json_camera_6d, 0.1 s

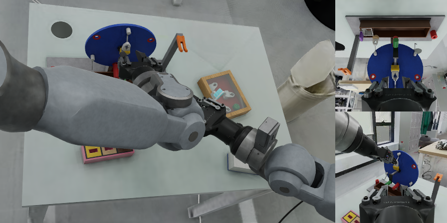R 17 -34 791, -76 -52 38, 64 -57 51, 30. L -88 -135 798, -31 -50 80, -94 3 -35, 33. Camera 880, 31 -42 -86
{"right": {"position": [0.017, -0.034, 0.791], "rotation": [0.047, -0.630, -0.775, 0.643, -0.575, 0.506], "gripper": 0.030}, "left": {"position": [-0.088, -0.135, 0.798], "rotation": [-0.149, 0.863, 0.482, -0.938, 0.031, -0.346], "gripper": 0.033}}

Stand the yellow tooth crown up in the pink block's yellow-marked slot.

{"right": {"position": [0.017, -0.034, 0.791], "rotation": [0.047, -0.632, -0.774, 0.643, -0.573, 0.507], "gripper": 0.030}, "left": {"position": [-0.092, -0.142, 0.807], "rotation": [-0.158, 0.863, 0.480, -0.937, 0.023, -0.349], "gripper": 0.033}}
